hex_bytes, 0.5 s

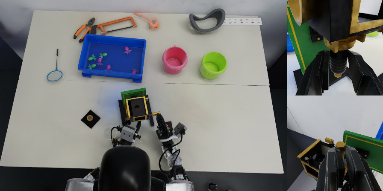R 68 934 262, -31 -51 80, -8 85 52, 13. L -20 959 263, 36 2 93, 93 3 -36, 25. Camera 1079, 1 94 35, 100 -1 0

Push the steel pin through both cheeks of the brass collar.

7207FB8287FF807806FFF800800800800800800FFF
